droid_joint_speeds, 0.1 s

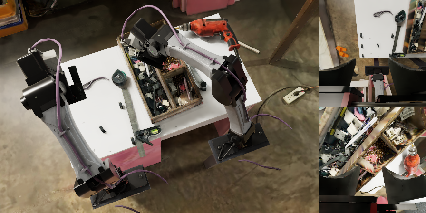R joints 31 118 105 -59 10 -19, 395 -62 127, 34 0 -94, 70 -66 26, 59. L joints 11 86 110 -88 5 10, 271 296 314, 45 0 -90, 0 -100 0, 87. Camera -100 120 1151, 29 -10 -95, -33 -94 0

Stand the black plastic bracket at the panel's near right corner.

[0.59, -0.23, -0.34, 0.22, 0.10, 1.00, 0.43, 0.00, 0.00, 0.00, 0.00, 0.00, 0.00, 0.00]
